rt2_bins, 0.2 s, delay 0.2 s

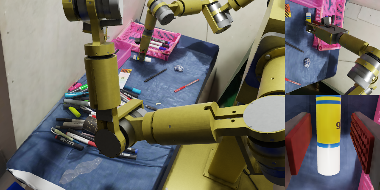R 557 -183 27, 23 -15 -96, 18 -97 19, 35. L 530 135 409, 28 -74 -61, 11 -61 79, 82. Camera 119 747 865, 29 -61 -74, -91 -43 0

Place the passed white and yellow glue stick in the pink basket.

0 128 129 127 128 128 127 200 128 128 128 128 128 128 0
